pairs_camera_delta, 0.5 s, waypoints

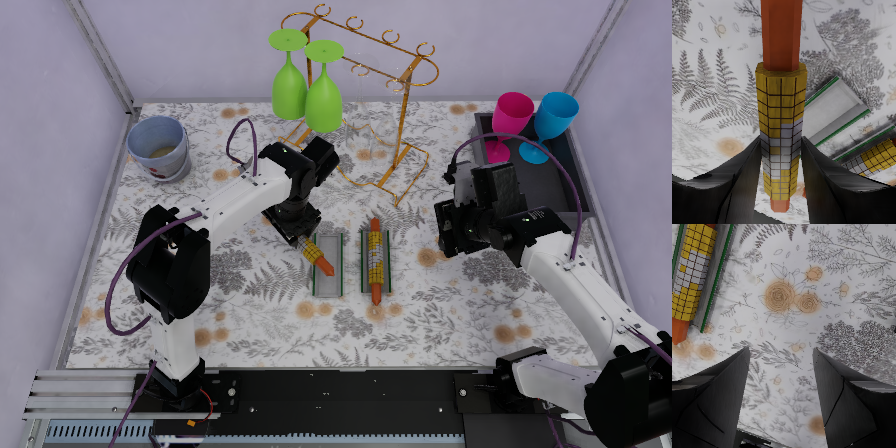R 226 29 914, -26 -6 97, 93 -27 23, 50. L -78 26 971, -16 33 93, 74 -58 34, 30. Camera 945, -1 -50 -86

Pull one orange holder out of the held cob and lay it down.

R: position x=-62 y=+9 z=-9 rotation rx=+10.5 ry=-8.5 rz=-3.0 grip=-1 | L: position x=-7 y=-10 z=-8 rotation rx=+0.6 ry=-2.8 rz=-4.9 grip=-15
